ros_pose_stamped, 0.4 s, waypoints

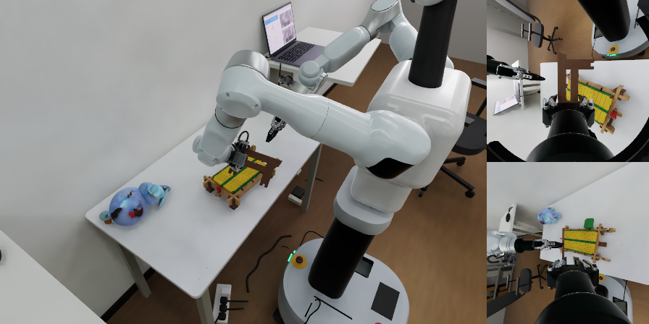R 429 -33 237, 21 61 -76, 7 -79 -61, 24. L 478 56 187, 7 -73 -68, -5 68 -73, 68. Camera -2 800 962, 41 -62 -67, -84 -55 0
right_pose: {position: {x: 0.4289, y: -0.0334, z: 0.2372}, orientation: {x: -0.939, y: -0.001, z: -0.110, w: 0.326}}
right_gripper: {position: 0.0244}
left_pose: {position: {x: 0.4780, y: 0.0562, z: 0.1865}, orientation: {x: -0.038, y: 0.916, z: -0.399, w: 0.022}}
left_gripper: {position: 0.0677}

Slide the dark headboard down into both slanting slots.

right_pose: {position: {x: 0.4291, y: -0.0336, z: 0.2376}, orientation: {x: -0.940, y: 0.002, z: -0.112, w: 0.323}}
right_gripper: {position: 0.0240}
left_pose: {position: {x: 0.4739, y: 0.0296, z: 0.1885}, orientation: {x: -0.040, y: 0.905, z: -0.424, w: 0.021}}
left_gripper: {position: 0.0272}
